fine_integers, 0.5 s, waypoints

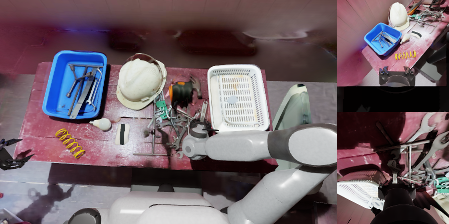R 407 -168 14, 51 -22 -83, 19 97 -14, 19. L 234 555 152, 44 -20 -88, -73 -66 -21, 76. Camera 173 -12 972, 27 1 -96, 3 -100 0
40730,-16848,1379,1870,25615,-2562,1863,23423,55513,15226,-27464,13021,-7802,7626

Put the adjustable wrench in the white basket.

41113,-16102,4659,1948,25671,-2548,0,23422,55512,15218,-27473,13021,-7799,7594
